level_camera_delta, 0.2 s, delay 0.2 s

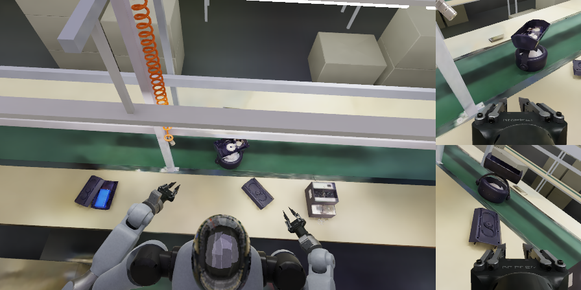R 376 1264 381, -25 44 87, 76 -46 45, 31. L -181 1205 493, 39 58 72, 83 12 -54, 24. Camera 1412, 2 86 52, 100 -2 0

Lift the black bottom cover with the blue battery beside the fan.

R495528505519469467499 L599485563501522511498
